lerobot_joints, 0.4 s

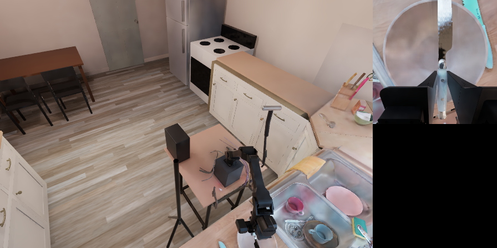R joints -27 126 105 -56 -1 -2, 424 -217 109, 20 -9 -97, -42 -91 0, 13. Camera 549 -684 1158, -64 38 -67, 51 86 0
{"j1.pos": -27.3, "j2.pos": 125.6, "j3.pos": 104.7, "j4.pos": -56.3, "j5.pos": -0.7, "j6.pos": -2.3, "grip.pos": 15}

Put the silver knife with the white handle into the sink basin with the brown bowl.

{"j1.pos": -15.1, "j2.pos": 121.3, "j3.pos": 106.4, "j4.pos": -62.6, "j5.pos": 1.1, "j6.pos": 5.4, "grip.pos": 0}
